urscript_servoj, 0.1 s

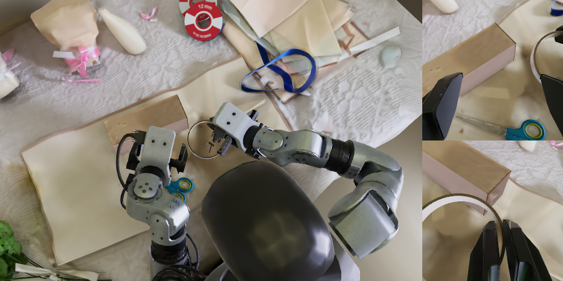R joints -32 -44 27 -28 50 43 -19, 324 -81 97, 78 37 -50, 49 -87 13, 6. L joints -38 5 -17 -34 49 82 -64, 320 32 132, 66 -50 -56, -66 -74 -11, 71. Camera -2 105 961, 32 -18 -93, -49 -87 0
servoj([-0.5506, -0.7681, 0.4767, -0.4800, 0.8779, 0.7580, -0.3280]) # right
rq_move(237) # right
servoj([-0.6673, 0.0919, -0.3054, -0.5903, 0.8526, 1.4355, -1.1235]) # left
rq_move(33) # left

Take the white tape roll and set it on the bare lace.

servoj([-0.4049, -0.8280, 0.3720, -0.5258, 0.9079, 0.7049, -0.3575]) # right
rq_move(255) # right
rq_move(32) # left
